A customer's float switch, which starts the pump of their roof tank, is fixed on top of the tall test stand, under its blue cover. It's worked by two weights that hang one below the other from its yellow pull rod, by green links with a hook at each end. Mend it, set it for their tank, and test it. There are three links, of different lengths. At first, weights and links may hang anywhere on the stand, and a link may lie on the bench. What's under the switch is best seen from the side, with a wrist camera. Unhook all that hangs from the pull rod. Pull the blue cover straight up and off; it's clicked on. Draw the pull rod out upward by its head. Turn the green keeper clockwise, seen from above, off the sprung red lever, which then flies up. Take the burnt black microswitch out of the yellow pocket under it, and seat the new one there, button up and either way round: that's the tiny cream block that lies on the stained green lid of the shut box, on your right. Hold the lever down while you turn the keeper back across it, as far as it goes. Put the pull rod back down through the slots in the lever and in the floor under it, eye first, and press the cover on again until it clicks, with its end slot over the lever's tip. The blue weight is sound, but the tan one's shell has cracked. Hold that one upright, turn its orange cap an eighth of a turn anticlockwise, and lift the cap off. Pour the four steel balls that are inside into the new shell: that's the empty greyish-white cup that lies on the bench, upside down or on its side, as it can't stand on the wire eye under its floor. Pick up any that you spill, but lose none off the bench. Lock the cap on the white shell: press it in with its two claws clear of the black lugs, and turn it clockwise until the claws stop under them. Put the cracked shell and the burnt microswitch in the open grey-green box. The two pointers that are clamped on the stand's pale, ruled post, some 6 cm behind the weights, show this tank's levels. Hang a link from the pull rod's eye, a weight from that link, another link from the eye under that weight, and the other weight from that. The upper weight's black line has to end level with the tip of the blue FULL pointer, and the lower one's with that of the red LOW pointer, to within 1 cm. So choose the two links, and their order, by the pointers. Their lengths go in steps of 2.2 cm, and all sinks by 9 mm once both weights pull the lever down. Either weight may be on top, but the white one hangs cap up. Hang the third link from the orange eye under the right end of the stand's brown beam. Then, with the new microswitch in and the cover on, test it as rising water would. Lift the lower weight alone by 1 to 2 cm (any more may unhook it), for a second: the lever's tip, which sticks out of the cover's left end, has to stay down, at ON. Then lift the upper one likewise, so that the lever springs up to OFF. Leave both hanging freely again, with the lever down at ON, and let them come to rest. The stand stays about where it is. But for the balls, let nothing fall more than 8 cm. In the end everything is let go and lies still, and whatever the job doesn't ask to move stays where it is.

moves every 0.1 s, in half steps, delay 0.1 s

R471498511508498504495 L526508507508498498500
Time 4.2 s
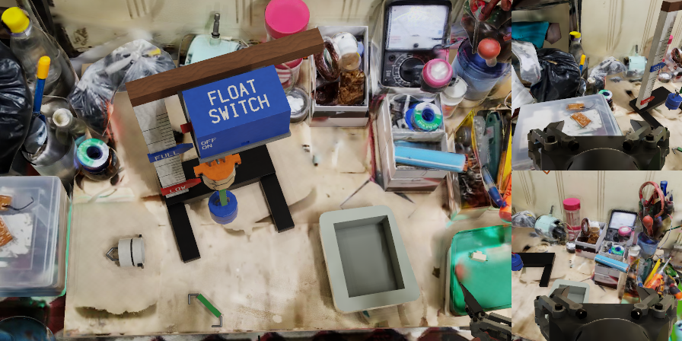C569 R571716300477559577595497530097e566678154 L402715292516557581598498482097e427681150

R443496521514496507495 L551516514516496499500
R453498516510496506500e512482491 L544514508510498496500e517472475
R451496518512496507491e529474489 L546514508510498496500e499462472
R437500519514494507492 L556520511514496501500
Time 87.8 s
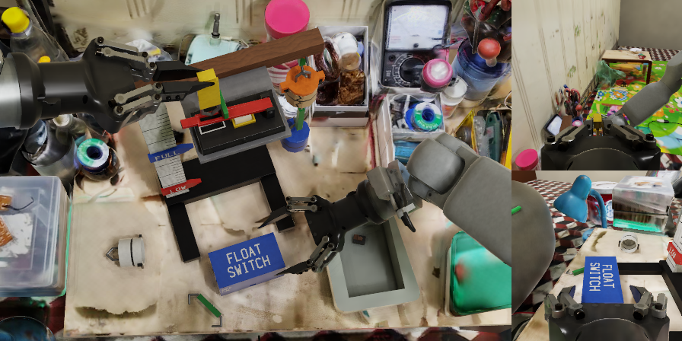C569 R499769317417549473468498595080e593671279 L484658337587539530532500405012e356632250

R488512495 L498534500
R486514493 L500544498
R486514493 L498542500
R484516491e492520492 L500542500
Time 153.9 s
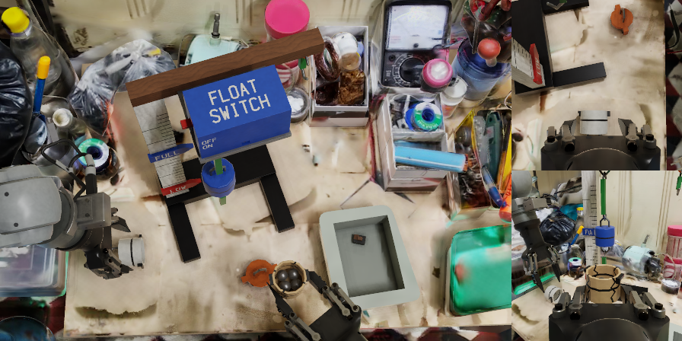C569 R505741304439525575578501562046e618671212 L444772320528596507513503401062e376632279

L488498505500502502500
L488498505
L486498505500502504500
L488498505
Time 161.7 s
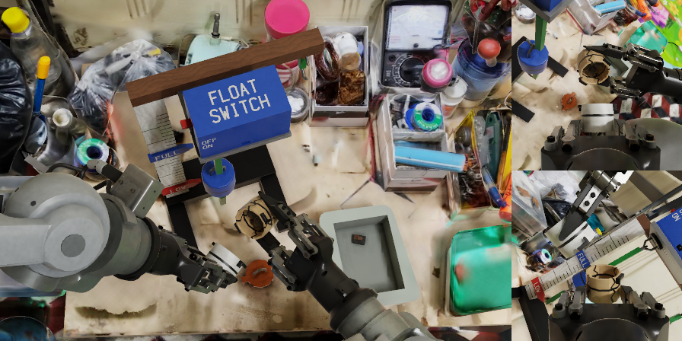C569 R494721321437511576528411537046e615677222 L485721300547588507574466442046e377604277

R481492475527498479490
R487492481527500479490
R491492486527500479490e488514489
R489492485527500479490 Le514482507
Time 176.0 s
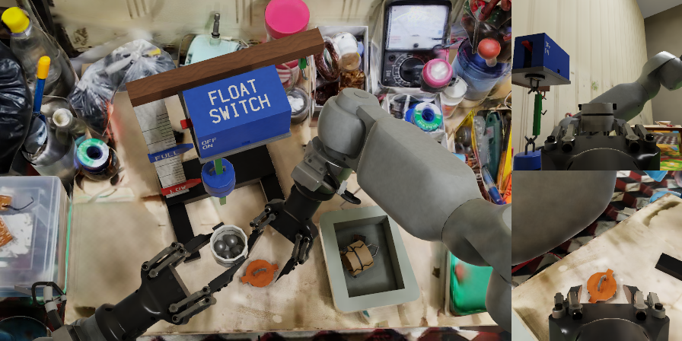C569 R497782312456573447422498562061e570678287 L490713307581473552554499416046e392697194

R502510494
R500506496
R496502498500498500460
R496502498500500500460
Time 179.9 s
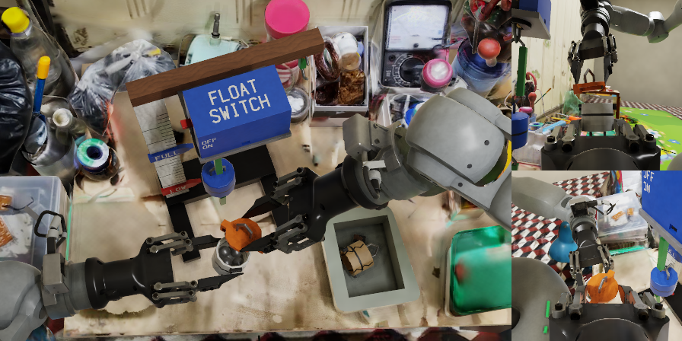C569 R490713309427567487503522598046e616650265 L490726306598496519518489402046e384696215

R492498492
R496508494
R496508498
R494510496500502500490e500486506
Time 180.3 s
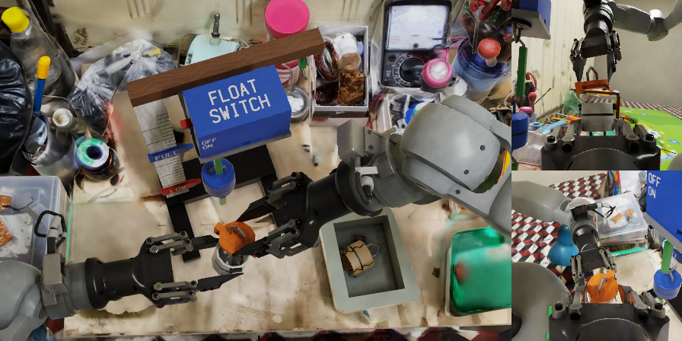C569 R489713308427567488504522598046e617648265 L490726306598496519518489402046e384696215

R492512494e500482508
R496514492
R498512494
R496506498
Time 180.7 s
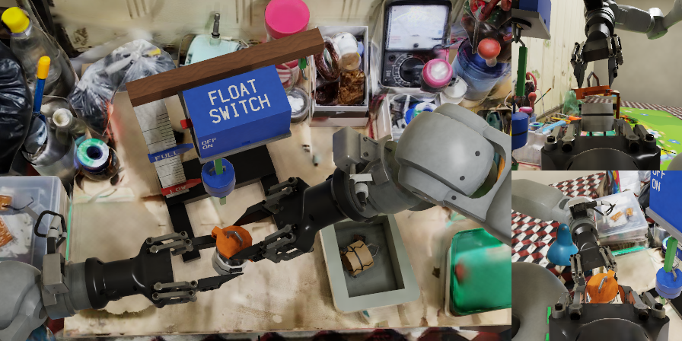C569 R488715307427567489505522597046e616646266 L490726306598496519518489402046e384696215

R496504498
hold
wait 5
R504498502502498500490
R506494502504494500490
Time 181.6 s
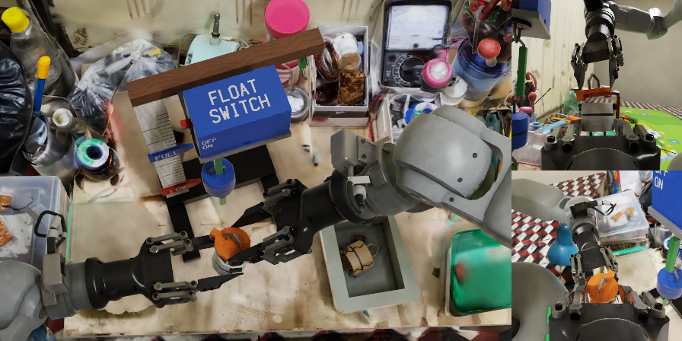C569 R488715307427567488504521598046e616646266 L490726306598496519518489402046e384696215

R504498502
R502504504
R500508500e500484506
R498508498e500482508
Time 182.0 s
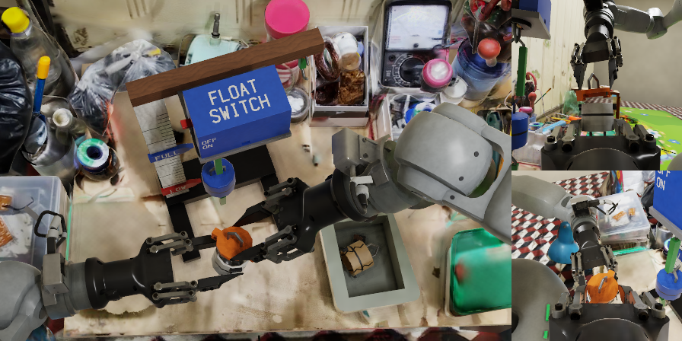C569 R488716307427567488502520598046e616646267 L490726306598496519518489402046e384696215

R504506496
R506504494
R508500496
R508500496
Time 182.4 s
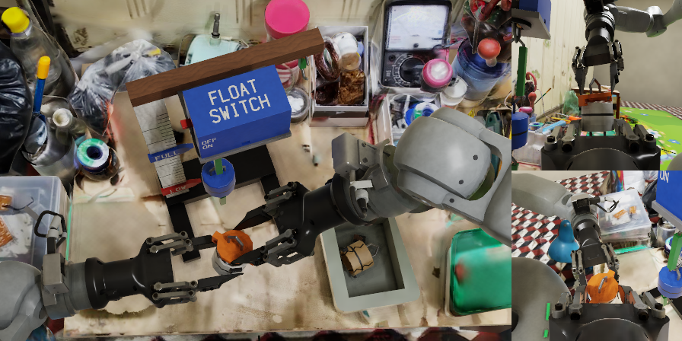C569 R488717306427567488502520598046e617644266 L490726306598496519518489402046e384696215

R506504496504502506490e513486485
R506508496509504514490e517490473
R508510494509506516490
R506512492509506516490
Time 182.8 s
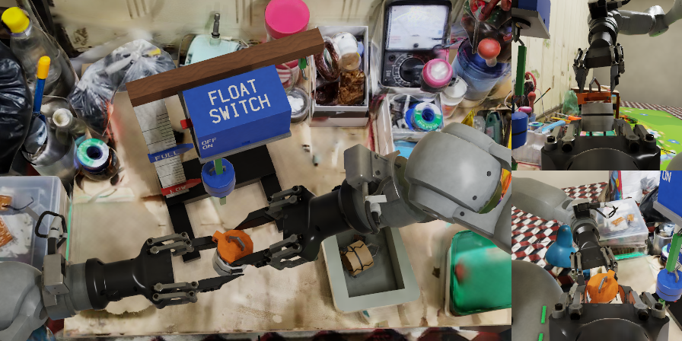C569 R489718306421561493503515599046e619643263 L490726306598496519518489402046e384696215

R502510496506504508490
R500508498
R498506500
R498508500
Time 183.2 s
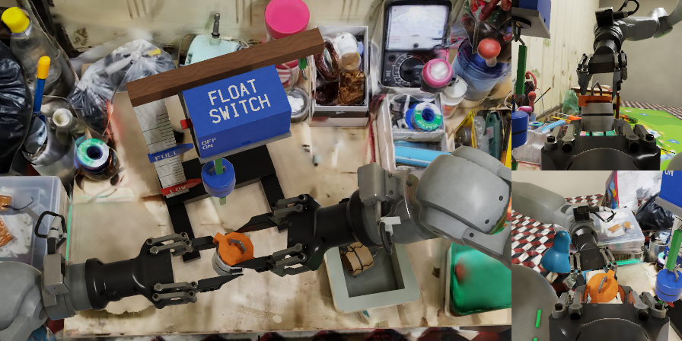C569 R488719306418557496503512599046e620644261 L490727306598496519518489402046e384696214

R498508500
R498506500
R500504500496512498490 L502500502504488502490
R500502502494524496490 L502500502506476504490
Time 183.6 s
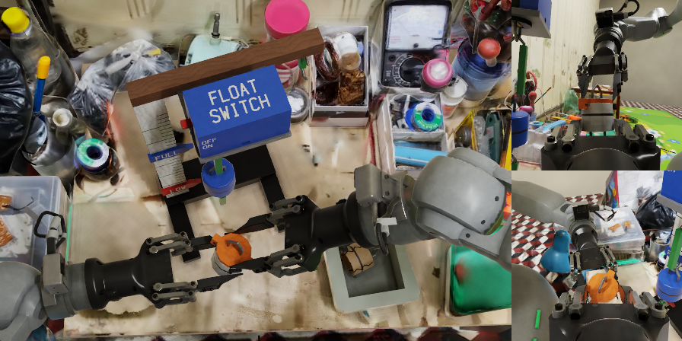C569 R488720307419558499508513599046e620644260 L489727307597497523523490403046e384695212

R502500492492528496490 L502496494506474502490
R500496494494528498490 L502492494508474502490
R502496494494528496490 L502492496508472502490
R502498494492528496490 L502492496506472502490
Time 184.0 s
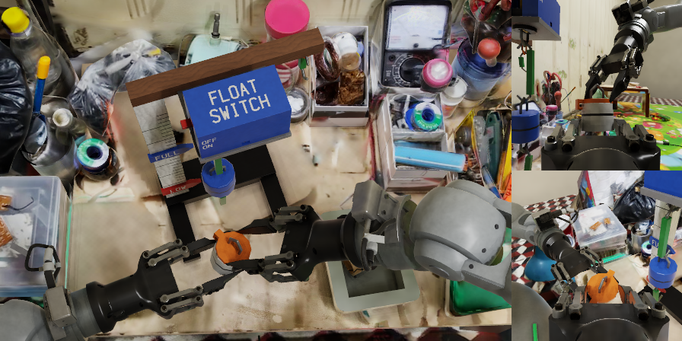C569 R488720307422561513529517594046e622644256 L489728307590499543543496410046e384694200

R500496496494526496490 L502492498506472502490
R500498496494526496490 L502494498508472502490
R502494496496516498490 L504494496504486500490
R502492496 L504494496
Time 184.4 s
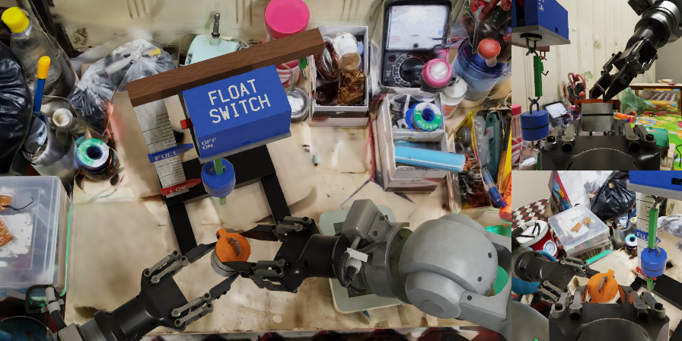C569 R488720306426564523545520587046e623645254 L489728307582499557557500418046e387693191

R502492504 L502494502e510504492
R502494502 Le510504492
hold
hold
